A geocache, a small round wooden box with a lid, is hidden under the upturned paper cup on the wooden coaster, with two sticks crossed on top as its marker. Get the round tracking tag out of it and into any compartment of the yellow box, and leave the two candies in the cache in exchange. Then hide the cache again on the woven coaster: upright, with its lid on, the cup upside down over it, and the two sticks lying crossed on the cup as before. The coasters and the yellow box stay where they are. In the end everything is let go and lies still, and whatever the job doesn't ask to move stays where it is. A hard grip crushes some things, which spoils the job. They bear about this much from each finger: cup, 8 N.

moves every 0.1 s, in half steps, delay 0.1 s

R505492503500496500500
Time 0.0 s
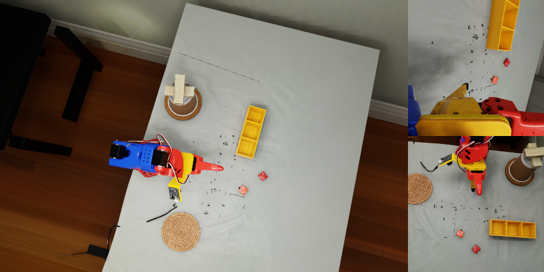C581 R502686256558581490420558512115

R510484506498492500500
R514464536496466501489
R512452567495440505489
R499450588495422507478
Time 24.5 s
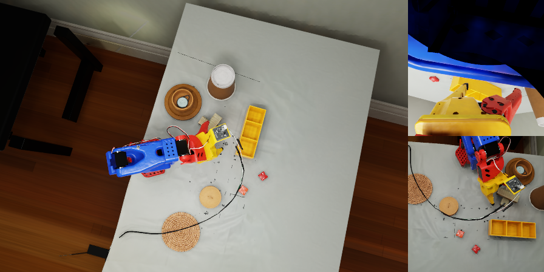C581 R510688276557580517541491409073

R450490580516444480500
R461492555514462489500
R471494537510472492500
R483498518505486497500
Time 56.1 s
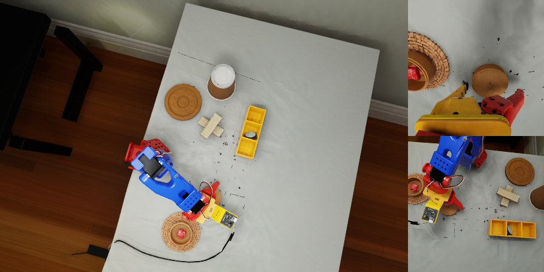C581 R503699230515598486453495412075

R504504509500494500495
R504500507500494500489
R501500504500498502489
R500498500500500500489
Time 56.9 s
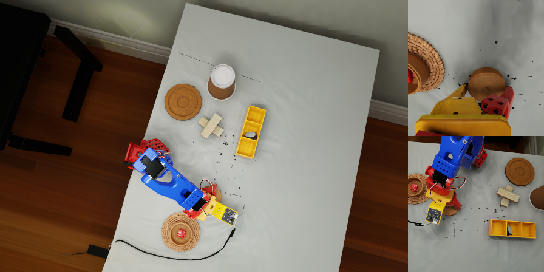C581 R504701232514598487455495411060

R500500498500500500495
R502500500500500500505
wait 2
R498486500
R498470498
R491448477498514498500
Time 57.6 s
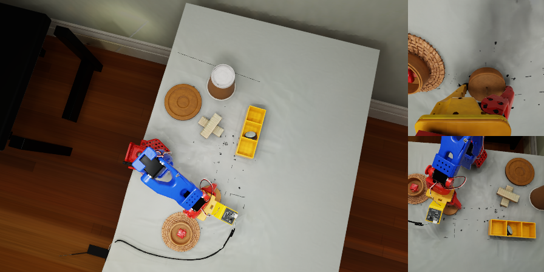C581 R503699232514598488455495411060

R483432461498524498500
R459446433498544498500
R441464415498560498500
R428480421500560500500
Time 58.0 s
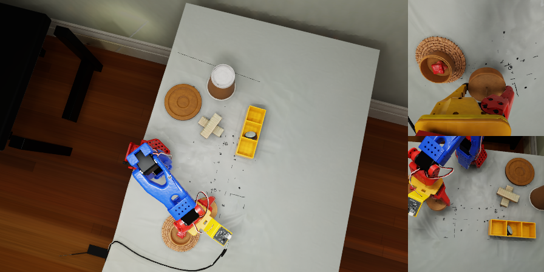C581 R498688223511598484437495423060

R425490434500554500500
R434502451500544500500
R447510462498532498500
R471520482498516500500
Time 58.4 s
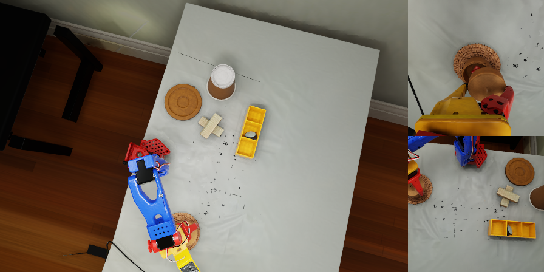C581 R484687211505598482415495448060

R489524494500506500500
R496516501
R496506501
hold
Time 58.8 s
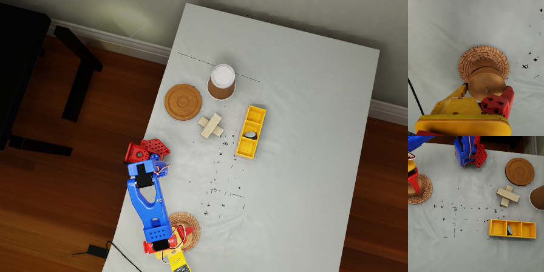C581 R482690210504598481412495452060

R496500499
R496502499
hold
hold
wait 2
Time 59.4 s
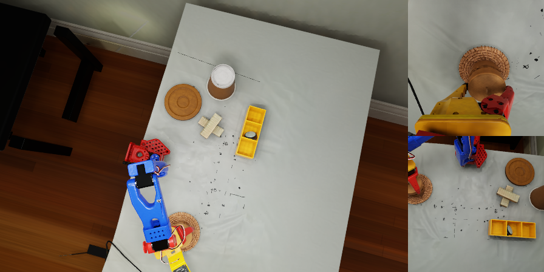C581 R482690209504598482412495453060

hold
R502500502
R505500503500498500500
R505504503
R502506502
R502506502
R504504501
R504502501
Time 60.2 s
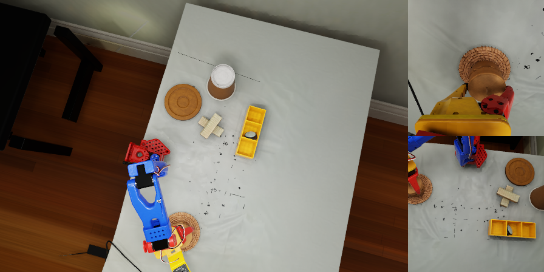C581 R482691209504598481412495453060

hold
hold
hold
R502500502500498500514
R502500502500498500512
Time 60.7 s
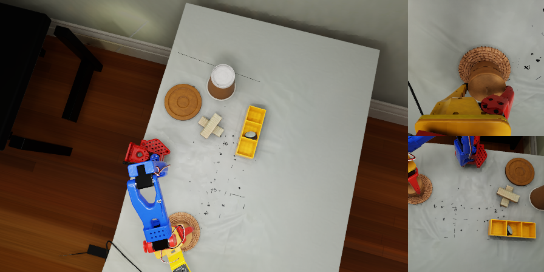C581 R482691209504598481412495453062

R502500502500500500508
hold
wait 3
R494484499500502500500
R489470496500506500500
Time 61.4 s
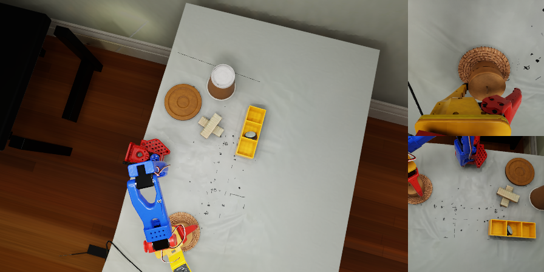C581 R482691210504598481412495453072

R503458495498498500500
R518452498496490499500
R554464511496468499500
R586478520496448499500
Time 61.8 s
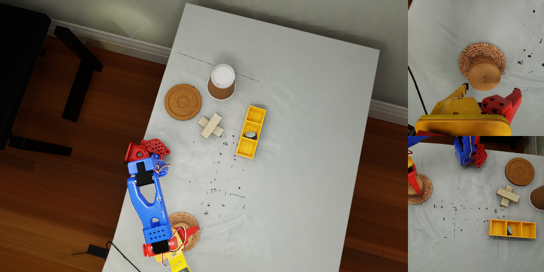C581 R485684210505598481415495448072

R602486537496438499500
R605488551496436499500
R602490566496434499500
R594490576498434498500
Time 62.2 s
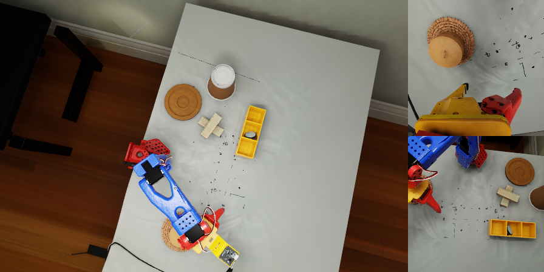C581 R506681218515597482443494418072

R582490589498436498500
R576490596497436497500
R563490603497436497500
R552490609497438497500
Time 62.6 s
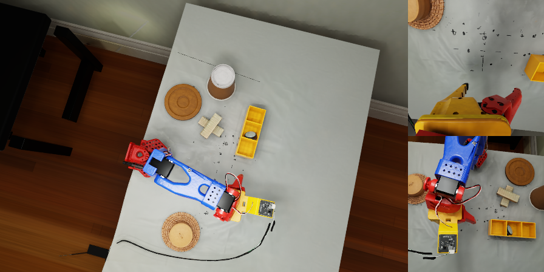C581 R523679237524596489485492401072

R539490616497438497505
R530490618497438497505
R513490620499440496500
R501490620499440496500
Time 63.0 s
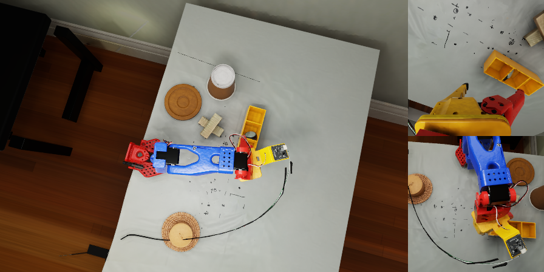C581 R531677262530595500528491404076

R489490619499440496500
R479490621499440496500
R466492616499442496500
R458492607499444496500
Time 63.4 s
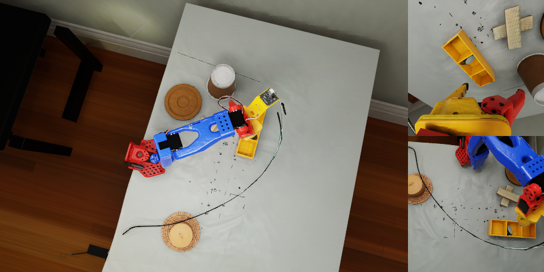C581 R529676288531594513564489424076

R457492587500454498500
R458494572502462498500
R467494548500472498500
R478496531500480498500
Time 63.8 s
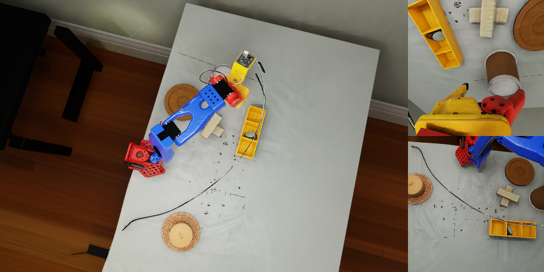C581 R520674305527594522584488447076

R491498514500490498500
R497498505
hold
hold
